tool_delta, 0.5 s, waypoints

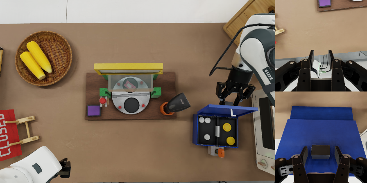R 368 733 43, -7 62 -78, 100 3 -7, 57. L -250 567 -145, 0 100 0, 100 0 -9, 35. Camera 870, -1 99 13, 100 1 0

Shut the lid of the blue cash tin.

R500500499500500500458 L500500500500500500501
